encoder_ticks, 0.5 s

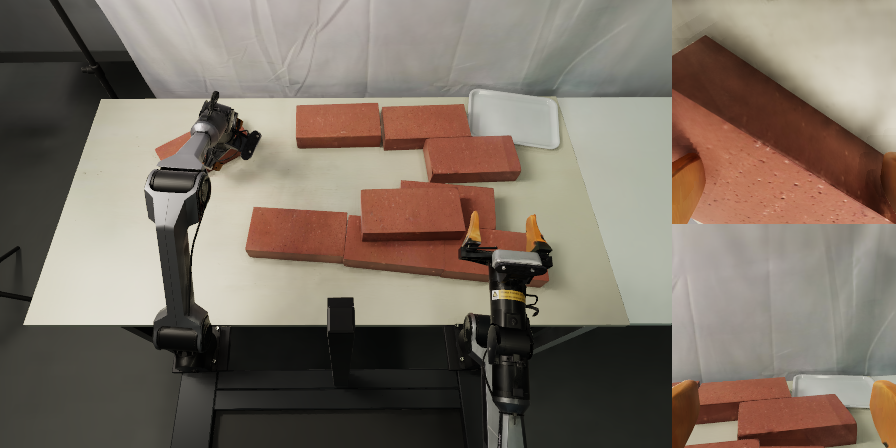R joints -7 0 -1 -2 3 4, 180 -316 257, 99 -11 9, -11 -99 -3, 100. L joints -6 133 -103 16 49 98, 522 306 48, 31 22 -92, -90 38 -22, 100. Camera -177 -5 952, 46 1 -89, -1 -100 -1
1963,2048,2034,2028,2082,2093,100,1980,3559,880,2228,2608,3159,100

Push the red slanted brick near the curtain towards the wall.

1963,2048,2034,2028,2082,2093,100,1912,3471,1112,2214,2520,3217,100
